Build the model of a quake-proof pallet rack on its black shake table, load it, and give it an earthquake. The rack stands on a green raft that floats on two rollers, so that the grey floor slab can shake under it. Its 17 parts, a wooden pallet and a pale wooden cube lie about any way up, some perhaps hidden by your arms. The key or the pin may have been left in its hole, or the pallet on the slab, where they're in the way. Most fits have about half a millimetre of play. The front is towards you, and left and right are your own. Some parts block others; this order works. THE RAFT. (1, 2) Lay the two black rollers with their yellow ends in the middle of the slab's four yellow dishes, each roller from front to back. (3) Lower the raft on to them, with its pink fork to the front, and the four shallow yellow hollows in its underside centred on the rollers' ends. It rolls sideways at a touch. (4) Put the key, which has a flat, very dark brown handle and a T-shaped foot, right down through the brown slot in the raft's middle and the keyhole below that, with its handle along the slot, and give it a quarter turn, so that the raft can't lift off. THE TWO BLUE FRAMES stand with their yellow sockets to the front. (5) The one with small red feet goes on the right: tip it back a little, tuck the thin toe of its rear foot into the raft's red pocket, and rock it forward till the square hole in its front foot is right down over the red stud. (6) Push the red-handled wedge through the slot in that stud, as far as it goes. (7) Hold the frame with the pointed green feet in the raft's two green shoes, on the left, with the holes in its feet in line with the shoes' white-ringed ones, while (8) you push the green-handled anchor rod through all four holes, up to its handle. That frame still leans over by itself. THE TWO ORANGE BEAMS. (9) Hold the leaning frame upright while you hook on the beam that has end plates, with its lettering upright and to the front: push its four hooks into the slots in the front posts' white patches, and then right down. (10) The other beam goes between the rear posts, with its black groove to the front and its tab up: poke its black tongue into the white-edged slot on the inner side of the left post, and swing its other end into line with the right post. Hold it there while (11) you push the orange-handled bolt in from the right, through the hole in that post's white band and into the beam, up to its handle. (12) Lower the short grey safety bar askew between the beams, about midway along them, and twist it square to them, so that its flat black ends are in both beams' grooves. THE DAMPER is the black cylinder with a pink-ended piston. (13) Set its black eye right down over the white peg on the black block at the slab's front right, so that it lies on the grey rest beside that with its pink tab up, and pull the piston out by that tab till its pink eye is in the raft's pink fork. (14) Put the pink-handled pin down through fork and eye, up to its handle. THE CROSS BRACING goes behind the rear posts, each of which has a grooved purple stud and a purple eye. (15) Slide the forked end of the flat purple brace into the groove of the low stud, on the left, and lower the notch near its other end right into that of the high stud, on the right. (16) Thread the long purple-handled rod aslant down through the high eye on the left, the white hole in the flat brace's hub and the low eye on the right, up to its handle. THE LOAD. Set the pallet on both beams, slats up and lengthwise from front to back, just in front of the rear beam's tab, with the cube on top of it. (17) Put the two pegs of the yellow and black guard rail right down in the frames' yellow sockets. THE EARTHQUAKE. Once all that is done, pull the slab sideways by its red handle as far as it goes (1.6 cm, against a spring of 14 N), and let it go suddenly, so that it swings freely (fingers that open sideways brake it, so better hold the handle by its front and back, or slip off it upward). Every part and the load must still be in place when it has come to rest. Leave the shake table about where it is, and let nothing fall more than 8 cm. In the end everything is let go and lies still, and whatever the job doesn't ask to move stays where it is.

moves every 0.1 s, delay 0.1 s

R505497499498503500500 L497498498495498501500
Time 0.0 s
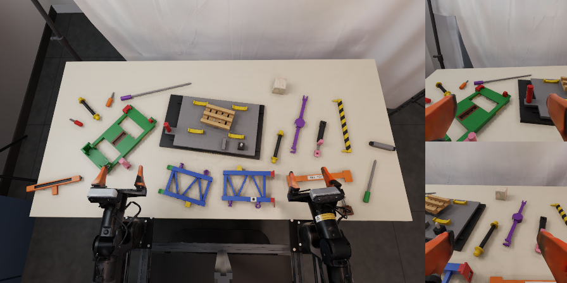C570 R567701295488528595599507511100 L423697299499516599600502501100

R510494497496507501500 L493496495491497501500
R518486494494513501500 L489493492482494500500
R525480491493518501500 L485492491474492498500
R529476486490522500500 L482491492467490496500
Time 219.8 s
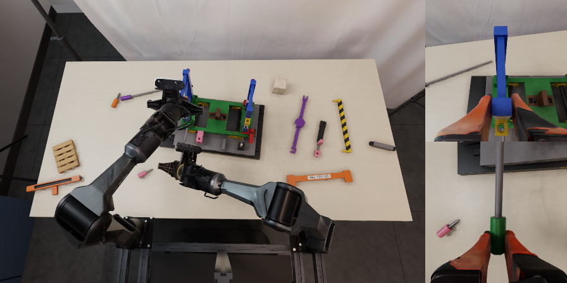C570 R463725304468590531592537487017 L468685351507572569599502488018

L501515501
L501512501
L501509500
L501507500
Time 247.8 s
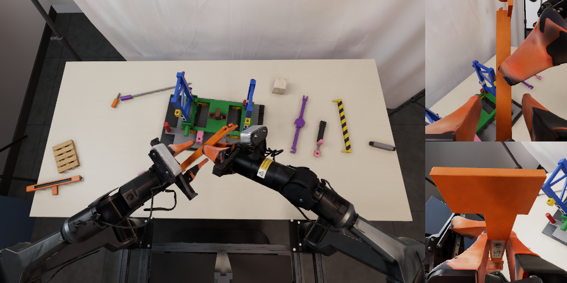C570 R492648299415527545549570551020 L486655298570535563561517423036

L501500499500501500471
L499500500500500500485
L499500501500500500485
L499501500500500500485
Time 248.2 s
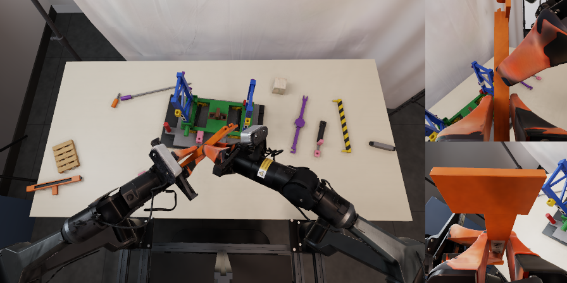C570 R492648299415526545549570551020 L487655297570535562560517422016

hold
hold
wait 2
R500501500500500499514
R500501500500500499514
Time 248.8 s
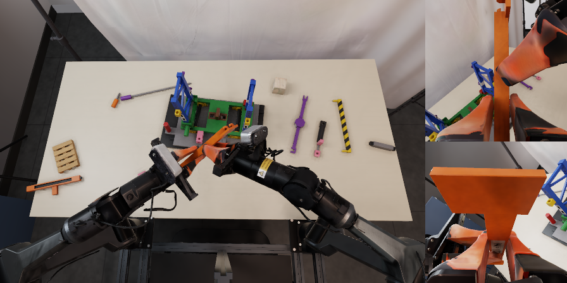C570 R492648299415526546549570551021 L487655297570535562560517422016

R500501500500500500511
hold
hold
hold
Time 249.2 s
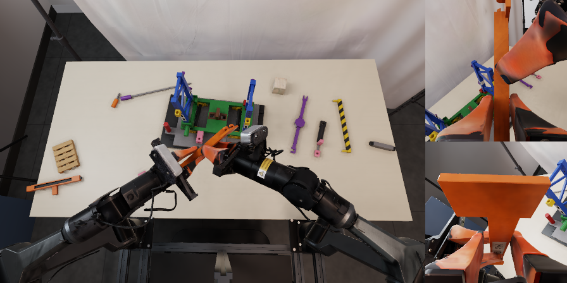C570 R492648299415527546550570552032 L487655297570535562560518422016

hold
hold
hold
hold
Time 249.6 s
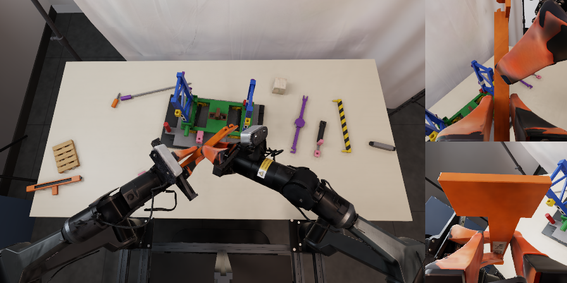C570 R492648299415526546549570552032 L487655297570535562560518422016

hold
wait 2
R509500497500500498500
R518501493500500497500
R526499486 L496497501495497496490
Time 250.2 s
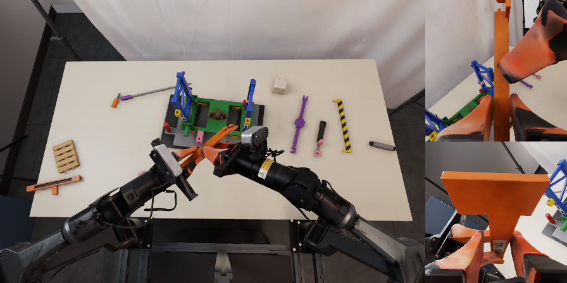C570 R493648298415526546549570552032 L487655297570535562560518422016

R530498483498499498500 L492496502490494492490
R527500485506498492500 L488491504481489484490
R522504488514496486500 L486487506475486478490
R517508498526497478513 L485486507469483472490
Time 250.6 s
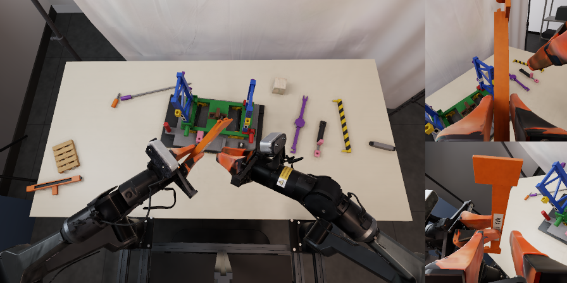C570 R501645293415526545550567555032 L485655299569536563567502426016

R515512507535498473513 L485488506466482469490
R511518517540498470507 L488495507463481468490
R508521525542499469500 L491500509461481468490
R504521530544498470500 L494501511461481468490
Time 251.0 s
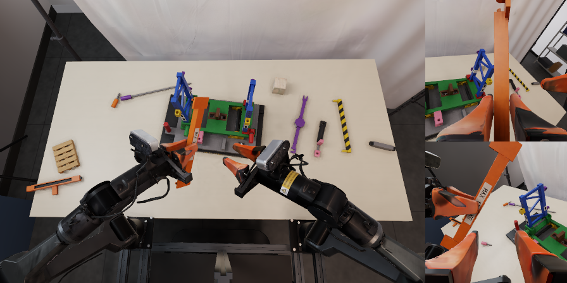C570 R506649295422531554562526575045 L482652302568537563573453450016

R501521533545497471500 L497501512462481467490
R493521531544493474500 L500502514463482468490
R486523530542490476500 L503503516462482468490
R477520528539485479500 L505501517466483470490
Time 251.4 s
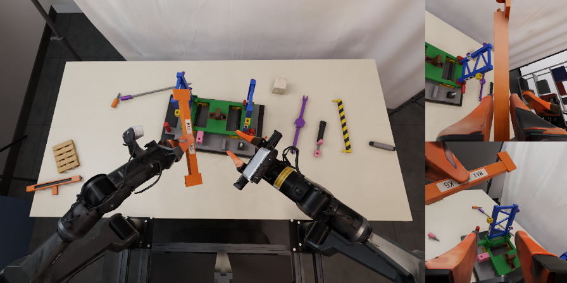C570 R507655305427524564557469576045 L481651306568538563554416493016

R472517527536482482500 L506499517469485472490
R469508529533479487500 L506499516474487476490
R468500529531477490500 L506498515478489479490
R471494528528477493500 L505500511484492485490
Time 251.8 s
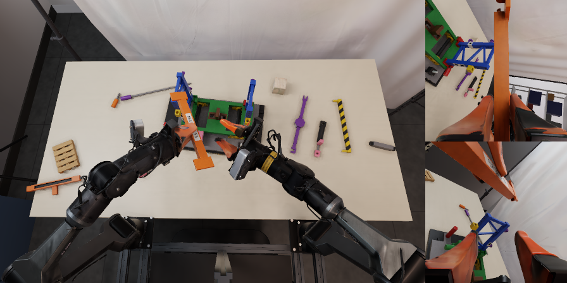C570 R500660313421515559536434566045 L483651312568540561528408528016

R474491527525479494500 L504502509489495490490
R479493524520483496500 L502501505494497495490
R483496522516486496500 L501499502498499498490
R485497517510490498500 L501498501
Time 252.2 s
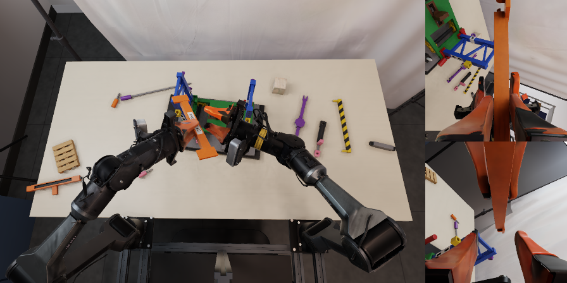C570 R490658323408506539515413548045 L484652315569540560513411545016

R486497513505494500500 L500498500
R491499509
R495501507
R498502505
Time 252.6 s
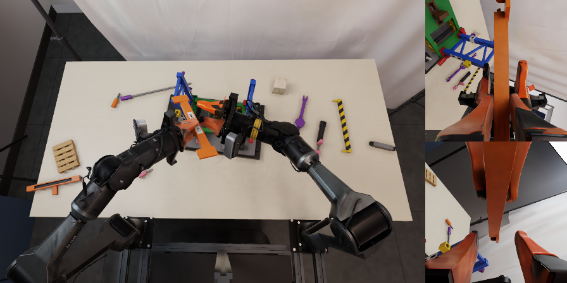C570 R486657326405504532511410542045 L484652315569540560512412545016

R498502505
R498501505
R498501505
R499501504
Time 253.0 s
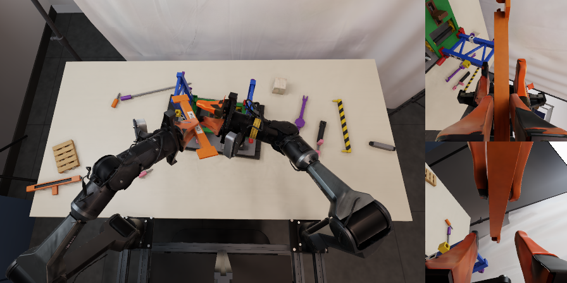C570 R486657326405504532511410542045 L484652315569540561512411545016

R500501502
R500501502
hold
hold
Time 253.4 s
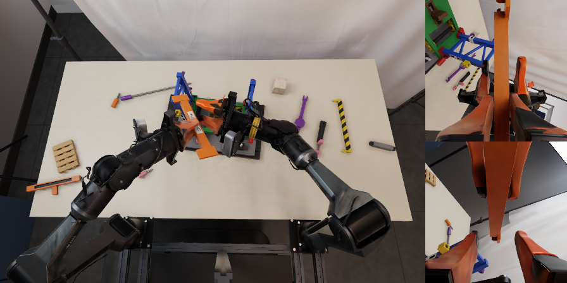C570 R486657327405504532511410543045 L484652315569540561513411544016

hold
R494501505499502500500
R488502509498504500500
R482502512498504500500
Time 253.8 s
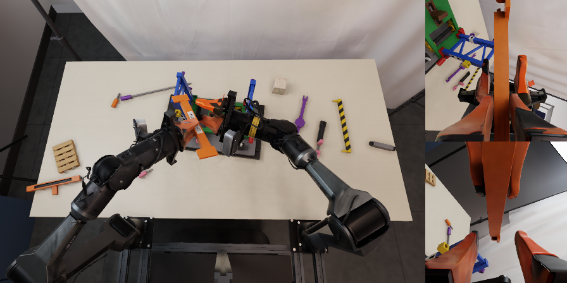C570 R485657327406504533512411543045 L484652315569540561513411544016

R479502511499503500500
R480501508501501500500
R483501504502500499500
R490500502
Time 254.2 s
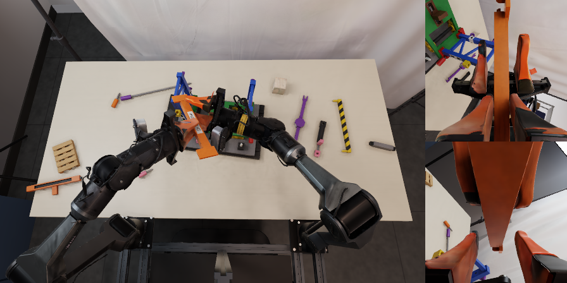C570 R478658330406504534512411545045 L484652315569540561513411544016

R495499501
R499500501
hold
R500500501501500500460
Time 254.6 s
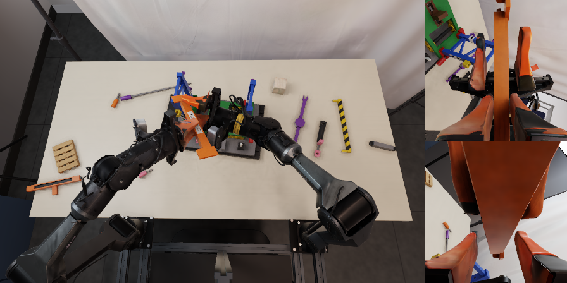C570 R476658330406504534512411544045 L484652315569540561513411544016

R500500501501500500460
R500500501501500500470
R500499501501500500486
R500499501501500500486
